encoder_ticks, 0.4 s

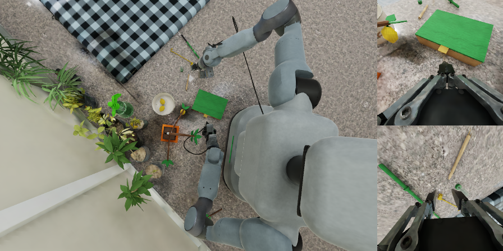R joints -64 21 -16 85 -39 -6 -28, 327 -502 66, 34 -11 -94, 88 40 27, 39. L joints 27 -68 86 -86 -44 7 -20, 188 -152 50, 19 -68 -71, -97 -26 0, 0. Camera 286 -44 1251, 2 -6 -100, -99 -15 -1
1321,2289,1867,3016,1599,1985,1733,39,2359,1279,3022,1067,1543,2130,1818,0

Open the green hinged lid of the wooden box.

1367,2279,1842,2948,1514,2080,1712,40,2359,1279,3022,1067,1543,2130,1818,0
